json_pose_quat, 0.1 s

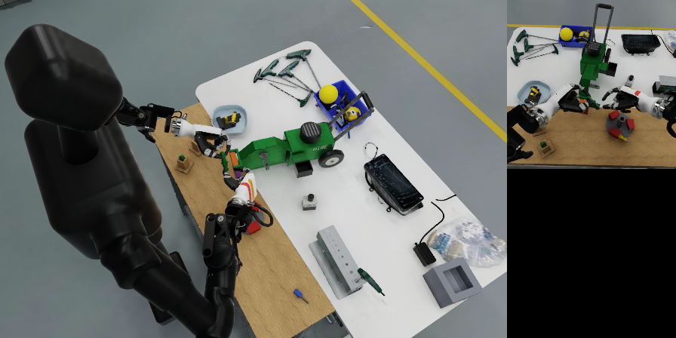R 328 0 210, -4 100 -8, 93 1 -37, 29, tips -41 126 185, -44 176 203, -47 126 145, -65 132 133, -87 137 128. L 329 43 230, 15 -98 -11, 98 16 -13, 11, tips 36 113 196, 39 161 207, 41 119 149, 61 124 139, 84 127 136. Camera 92 -569 1270, 24 44 -86, 87 -49 0
{"right": {"position": [0.328, 0.000, 0.210], "rotation": [0.569, -0.600, -0.426, -0.367], "gripper": 0.029, "thumb": [-0.041, 0.126, 0.185], "index": [-0.044, 0.176, 0.203], "middle": [-0.047, 0.126, 0.145], "ring": [-0.065, 0.132, 0.133], "little": [-0.087, 0.137, 0.128]}, "left": {"position": [0.329, 0.043, 0.230], "rotation": [0.475, 0.447, 0.596, -0.468], "gripper": 0.011, "thumb": [0.036, 0.113, 0.196], "index": [0.039, 0.161, 0.207], "middle": [0.041, 0.119, 0.149], "ring": [0.061, 0.124, 0.139], "little": [0.084, 0.127, 0.136]}}

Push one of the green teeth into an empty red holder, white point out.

{"right": {"position": [0.326, 0.009, 0.204], "rotation": [0.566, -0.600, -0.429, -0.369], "gripper": 0.025}, "left": {"rotation": [0.474, 0.448, 0.596, -0.468], "gripper": 0.000}}
